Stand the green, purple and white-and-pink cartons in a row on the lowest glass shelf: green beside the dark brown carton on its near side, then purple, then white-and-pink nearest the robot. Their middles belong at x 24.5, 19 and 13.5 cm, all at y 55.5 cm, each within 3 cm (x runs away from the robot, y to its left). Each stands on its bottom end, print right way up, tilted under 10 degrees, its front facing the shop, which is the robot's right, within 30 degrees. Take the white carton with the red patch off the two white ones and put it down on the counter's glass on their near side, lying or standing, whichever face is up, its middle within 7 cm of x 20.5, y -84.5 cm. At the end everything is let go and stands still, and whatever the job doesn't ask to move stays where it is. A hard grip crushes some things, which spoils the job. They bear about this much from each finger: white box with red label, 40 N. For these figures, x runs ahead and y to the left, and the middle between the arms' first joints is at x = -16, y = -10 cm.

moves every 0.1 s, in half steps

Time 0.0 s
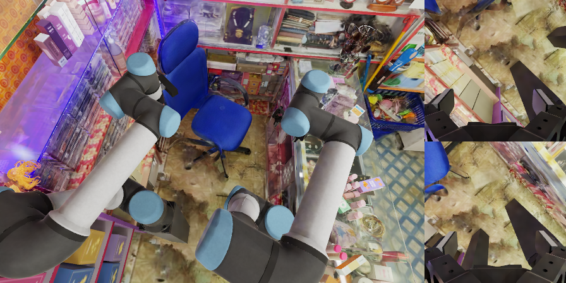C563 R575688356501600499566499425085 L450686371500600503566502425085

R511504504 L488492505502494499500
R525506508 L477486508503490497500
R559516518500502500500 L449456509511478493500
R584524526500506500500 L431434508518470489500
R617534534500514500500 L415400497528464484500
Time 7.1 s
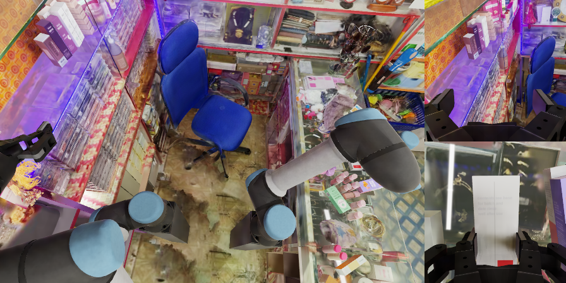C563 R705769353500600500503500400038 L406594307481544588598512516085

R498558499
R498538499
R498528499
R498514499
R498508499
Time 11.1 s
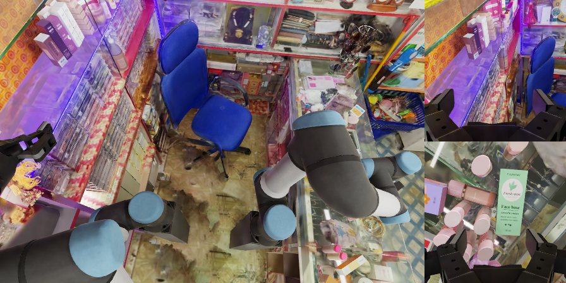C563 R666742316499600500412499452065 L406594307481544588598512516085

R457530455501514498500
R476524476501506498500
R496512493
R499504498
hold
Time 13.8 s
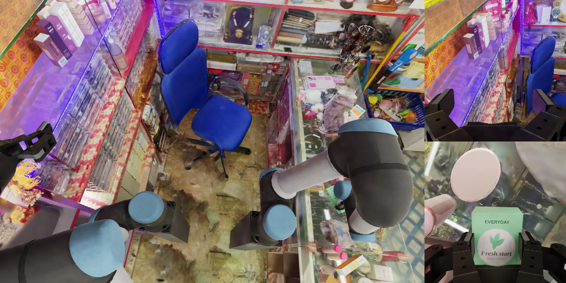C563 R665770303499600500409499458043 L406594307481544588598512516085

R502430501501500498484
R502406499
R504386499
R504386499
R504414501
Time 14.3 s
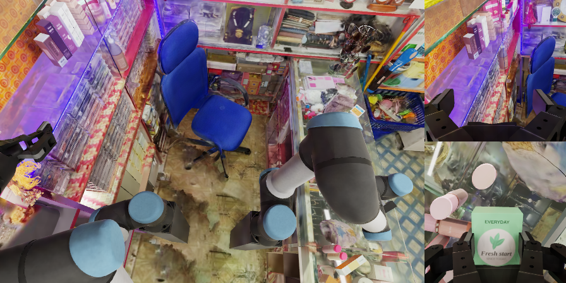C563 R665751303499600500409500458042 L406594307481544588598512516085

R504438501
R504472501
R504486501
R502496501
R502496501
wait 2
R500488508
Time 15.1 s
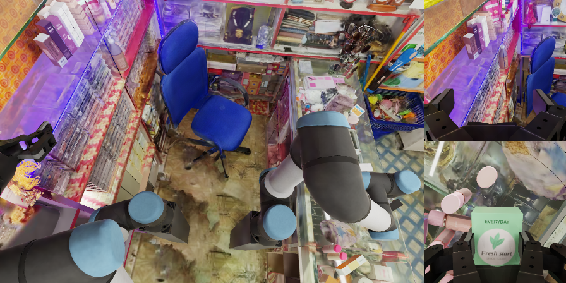C563 R665745303500600500409500458042 L406594307481544588598512516085

R495476517
R485450541500498500490
R477432562500494500490
R465412588500486500490
R454406601500480500490
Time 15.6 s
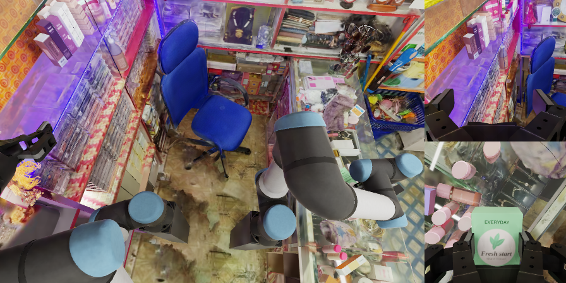C563 R660732316499600500412499453042 L406594307481544588598512516085

R442402608500472500490
R436406606501466498490
R427408603499456498490
R421410601499448498490
R414412595497440497490
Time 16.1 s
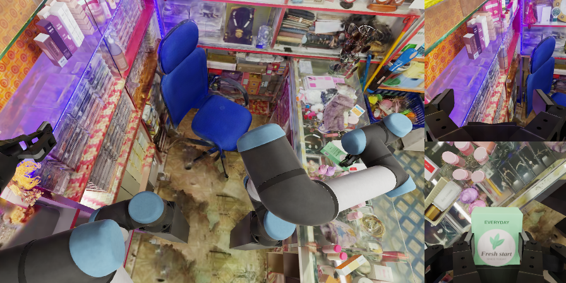C563 R644711340500600499432500427042 L406594307481544588598512516085

R411416592497436495490
R405418584495432490490
R403420579495432488490
R399422571495432484490
R396426566495432482490
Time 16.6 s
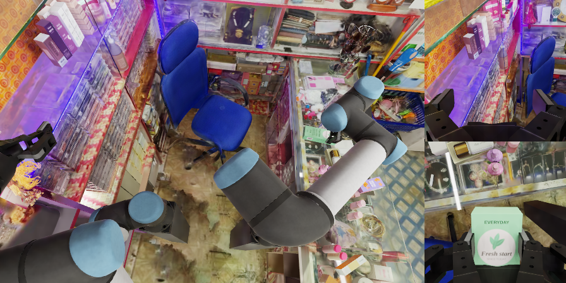C563 R621693359510600498479500402042 L406594307481544588598512516085

R391428561498434479490
R391430556499434477490
R390430550504436474490
R389432548504436472490
R387434541511436472490
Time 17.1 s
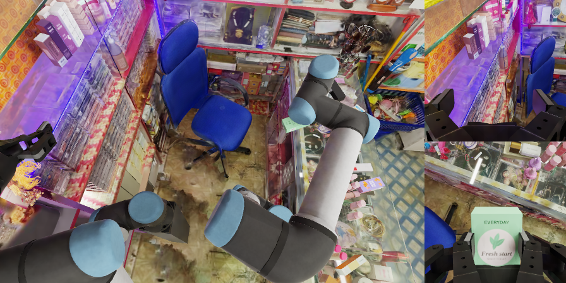C563 R593676372529595511536500407042 L406594307481544588598512516085

R385438540511436472490
R383438533514436475490
R380442530516438476490
R377442525519438479490
R376446523521436479490
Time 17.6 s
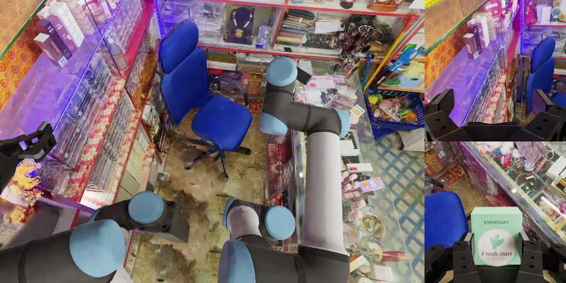C563 R568663378534586537574500432042 L406594307481544588598512516085

R373446518524436482490
R373450513526436483490
R369452510527438487490
R368454508526436489490
R365456503527436494490
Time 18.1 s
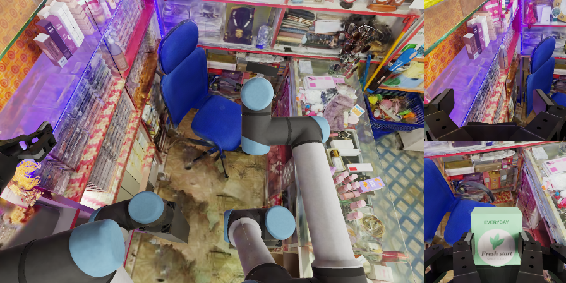C563 R538652381516572568597500477042 L406594307481544588598512516085

R366456499529436494490
R366460494530438499490
R366460494529438501490
R363464489527436506490
R364464487529436507490
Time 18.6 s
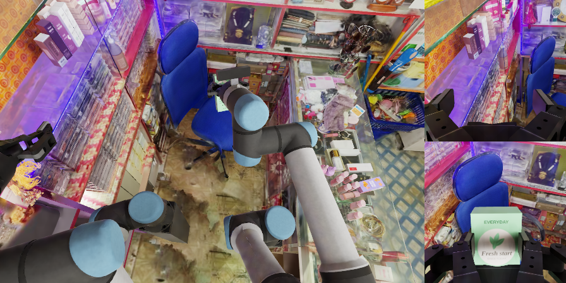C563 R507642380476553581596500528042 L406594307481544588598512516085

R363468483528436511490
R361470482526438512490
R354472478524440516490
R348474476525442520490
R345474473525448522490
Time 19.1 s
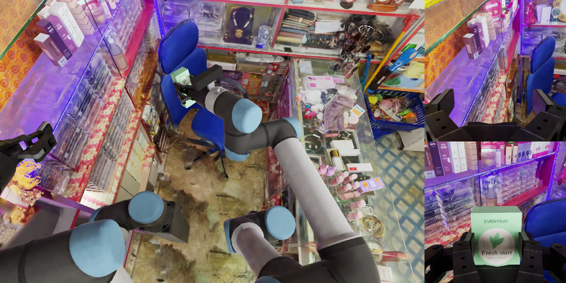C563 R474634375434530568572500569042 L406594307481544588598512516085

R347476474520454523490
R345478473518464522490
R345480473514470521490
R345484473513480519490
R347484474509486517490
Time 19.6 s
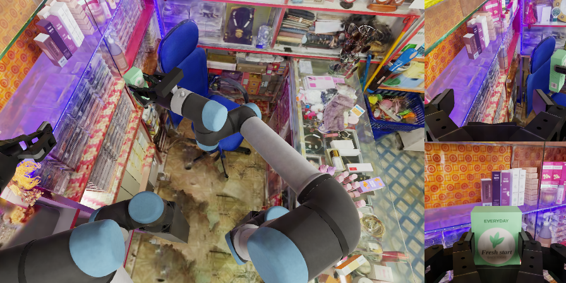C563 R438629369415509552552500585042 L406594307481544588598512516085

R346488476508494515490
R345490480507498512490
R344496484506500508490
R345498488503500505490
R359500495
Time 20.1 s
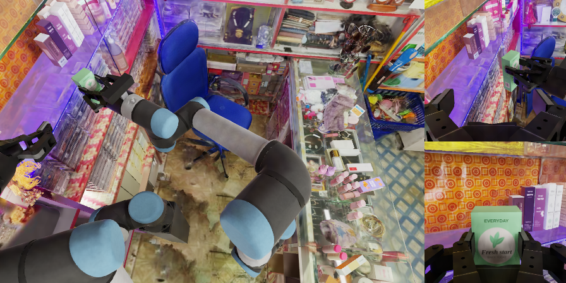C563 R403627365414500550550500586042 L406594307481544588598512516085

R376502502
R415504505
R443504503
R474504503
R487504502
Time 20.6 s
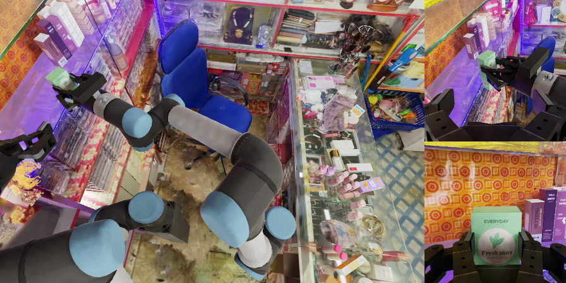C563 R387626365414500550550500586042 L406594307481544588598512516085

R498506501
R498504501
R498504501
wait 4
R496500507
R491500516
R476500537
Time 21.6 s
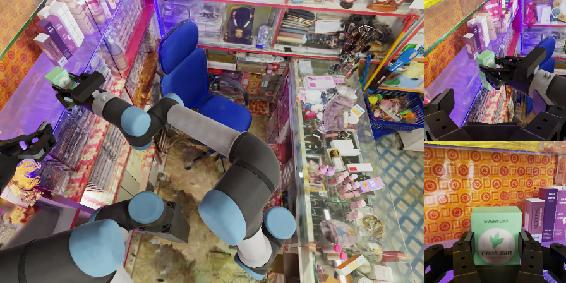C563 R385627367414500550550500586042 L406594307481544588598512516085

R465498554
R451498573
R444498581
R436502585
R434502584
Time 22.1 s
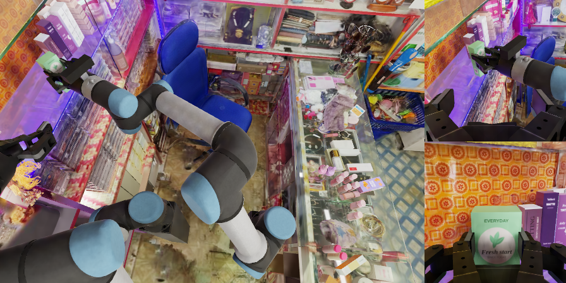C563 R373627383414500550550500586042 L406594307481544588598512516085

R433504576
R435504570
R446504554
R455504543
R466504527
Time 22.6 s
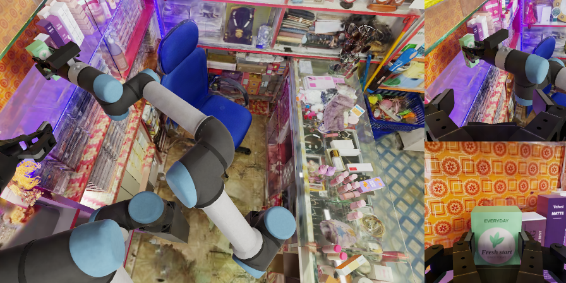C563 R360627396414500550550500586042 L406594307481544588598512516085

R472504523
R478506516
R483508514
R490510505
R495510503
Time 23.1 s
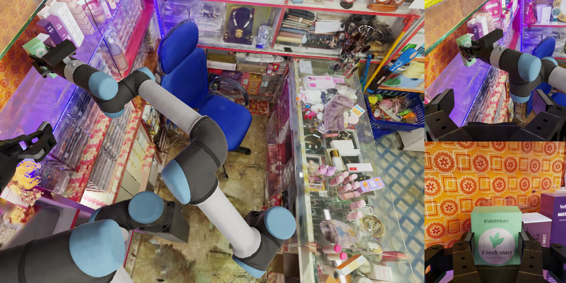C563 R356629399414500550550500586042 L406594307481544588598512516085

R500508500
R500504500
hold
hold
hold
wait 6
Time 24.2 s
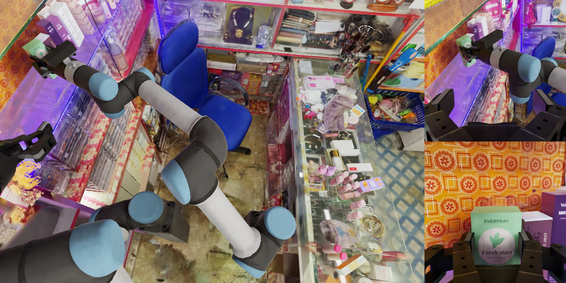C563 R356629399414500550550500586042 L406594307481544588598512516085

R499502502501500498523
R499502502501500498523
R499502502501500498523
R502502501500500500514
hold
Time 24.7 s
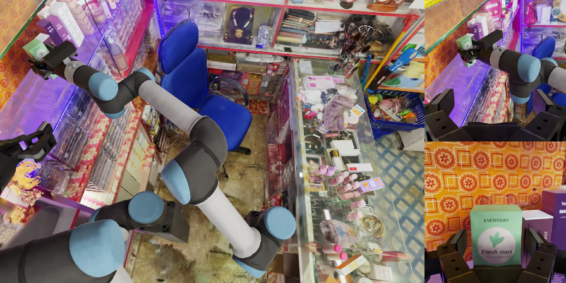C563 R356630399414501550550500586065 L406594307481544588598512516085

hold
R502494501
R502494501
R500496500
R500496500
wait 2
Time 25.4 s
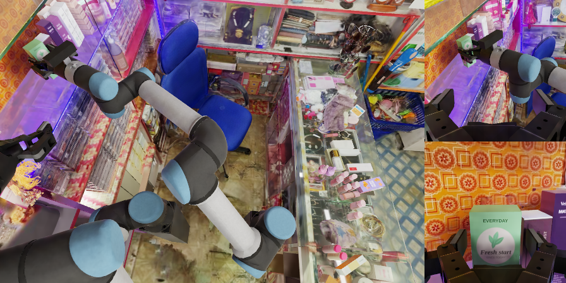C563 R356629399414501550550500586065 L406594307481544588598512516085

R511498493
R521498487
R541498477
R554496473
R581494466
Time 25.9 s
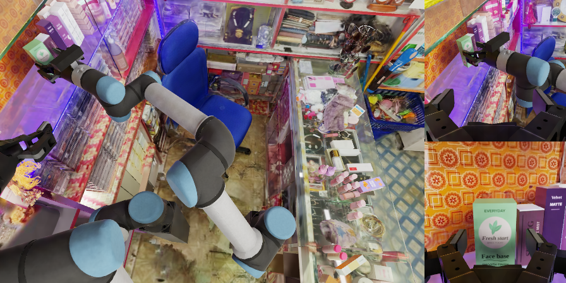C563 R363630395414501550550500586065 L406594307481544588598512516085

R600492466
R629492468
R645494471498500499500
R658496477497500495500
R659498480497500495500
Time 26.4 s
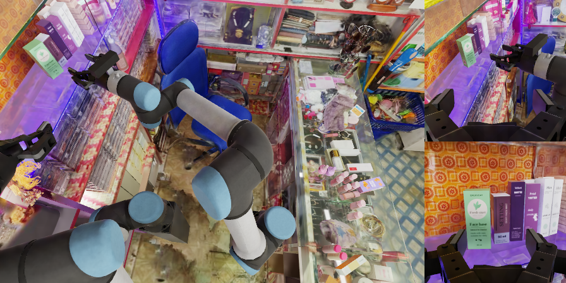C563 R394631389414504550550500586065 L406594307481544588598512516085

R661502487496500493500
R662506489495502490500
R663508494492506485500
R661510495492510485500
R661514499489514482500
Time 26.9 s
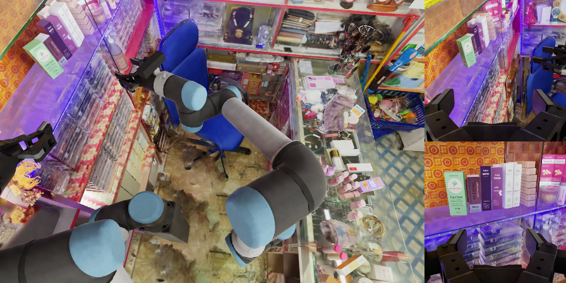C563 R431633388417515553554500584065 L406594307481544588598512516085

R661518501487516481500
R661520501484522478500
R661522501482524478500
R661524501482530478500
R661526501480532477500
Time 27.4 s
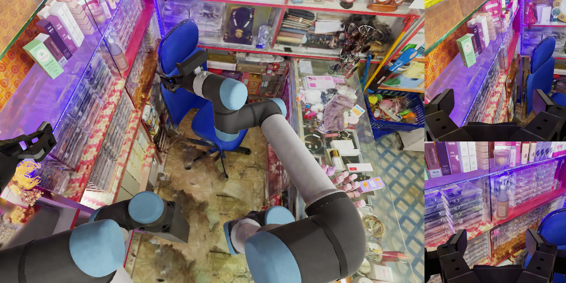C563 R468638389433537564569500572065 L406594307481544588598512516085

R661530501479538479500
R661532501477540480500
R661534501476542482500
R659534499476540484500
R660538497473540485500
